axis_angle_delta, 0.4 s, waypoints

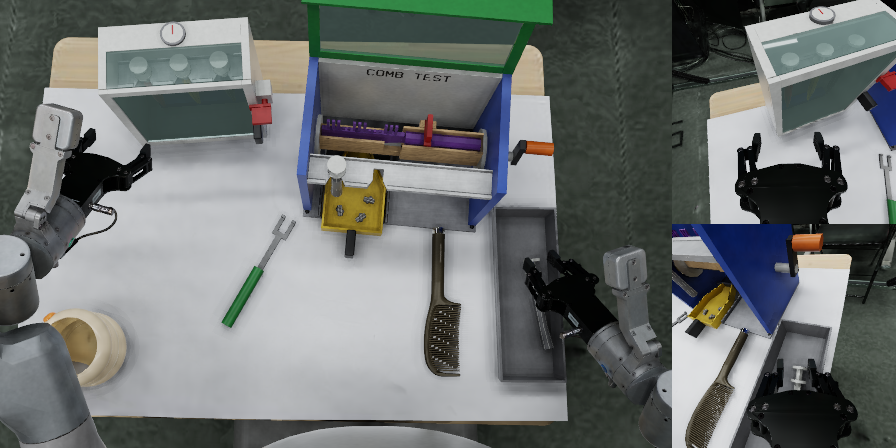R 329 -250 83, 75 38 -54, 32 -93 -19, 33. L 468 331 172, 78 -21 -58, -27 -96 -1, 69. Camera 176 40 1036, 22 0 -98, 1 -100 0

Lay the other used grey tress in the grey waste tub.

right position: 1.1 0.0 -1.1; rotation: -0.44 0.42 -0.79 2.4; gripper: 3.3
